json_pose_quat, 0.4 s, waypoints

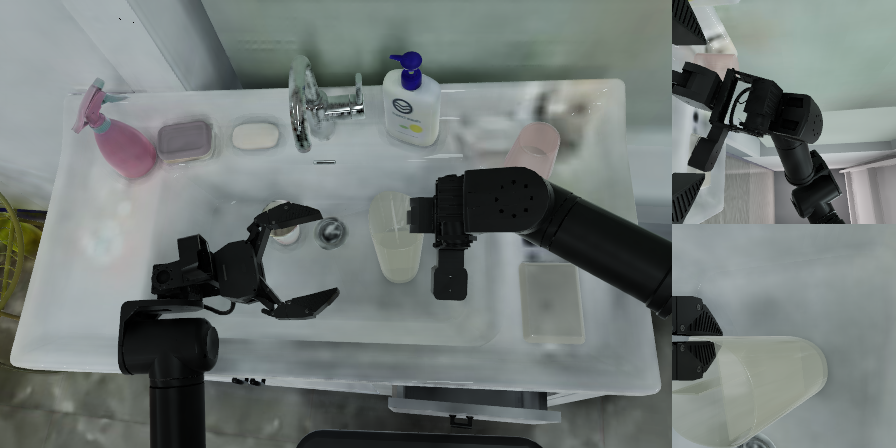R 514 -6 -72, 33 13 -93, -4 99 13, 4. L 389 109 132, 25 -97 1, -97 -25 -7, 108. Camera 153 5 866, 35 14 -93, 5 -99 -14
{"right": {"position": [0.514, -0.006, -0.072], "rotation": [0.170, -0.007, 0.983, 0.066], "gripper": 0.004}, "left": {"position": [0.389, 0.109, 0.132], "rotation": [0.414, 0.544, -0.449, 0.575], "gripper": 0.108}}

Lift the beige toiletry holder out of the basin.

{"right": {"position": [0.497, 0.017, -0.055], "rotation": [0.105, 0.129, 0.974, 0.153], "gripper": 0.000}, "left": {"rotation": [0.414, 0.545, -0.449, 0.575]}}
